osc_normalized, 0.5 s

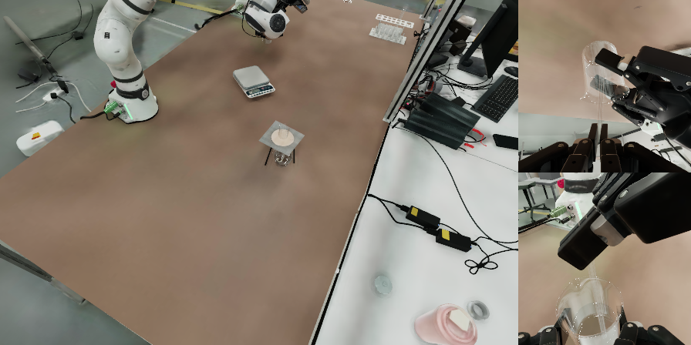R 259 179 99, -43 69 -59, 85 52 0, 53. L 251 191 186, -50 -62 -60, 68 -71 16, 6. Camera 854 -1153 880, -23 54 -81, 89 46 6

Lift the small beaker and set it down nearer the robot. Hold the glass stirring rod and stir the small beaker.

[0.003, 0.005, -0.003, -0.001, 0.003, 0.003, 0.70, -0.035, -0.005, 0.006, -0.006, 0.136, -0.021, 1.00]
